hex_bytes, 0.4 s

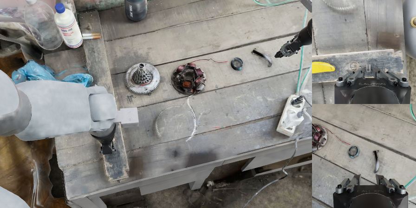R 387 873 589, -20 95 24, 77 0 64, 37. L -134 971 308, 0 100 -1, 14 -1 -99, 21. Camera 1006, 0 90 43, 100 0 0

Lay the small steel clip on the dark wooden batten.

800800800800800800A177E37E76B480D7FA7FDC9A
